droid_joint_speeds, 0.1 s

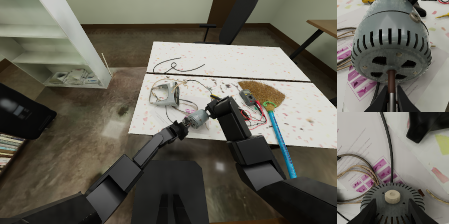R joints -15 14 17 -91 -44 -69 69, 534 -220 80, 28 20 -94, -76 -56 -34, 37. L joints 3 -4 -37 80 2 -18 -16, 456 -93 46, 51 -73 -45, -82 -57 0, 10. Torso joints 40. Base. Camera 216 29 620, 51 0 -86, 1 -100 1

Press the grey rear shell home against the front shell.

[0.02, 0.25, 0.18, -0.21, 0.05, -0.38, 0.43, 0.36, -0.04, 0.00, -0.01, -0.03, -0.04, 0.00, -0.03, 0.60, 0.000, 0.000, 0.000, 0.00]
